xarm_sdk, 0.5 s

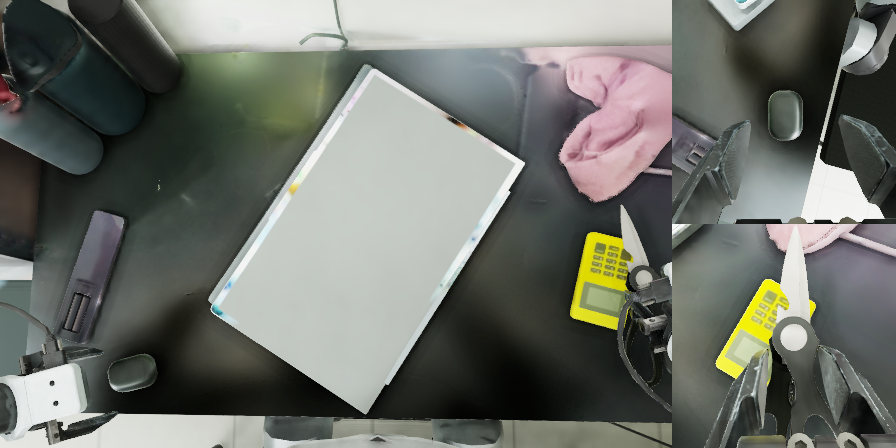R 198 -305 56, 56 17 -81, 25 -97 -3, 35. L 91 312 81, 15 -55 -82, -96 -26 1, 63. Camera 154 -4 847, 15 6 -99, 1 -100 -6
right.set_servo_cartesian([198.2, -304.7, 55.7, -178.2, -35.9, 13.6])
right.set_gripper_position(366)
left.set_servo_cartesian([91.0, 311.6, 80.9, 179.6, -35.0, -74.6])
left.set_gripper_position(647)

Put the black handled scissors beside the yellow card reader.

right.set_servo_cartesian([176.7, -378.0, 47.3, -179.6, -34.5, -1.1])
right.set_gripper_position(184)
left.set_servo_cartesian([90.7, 311.7, 80.8, 179.5, -34.9, -74.5])
left.set_gripper_position(659)
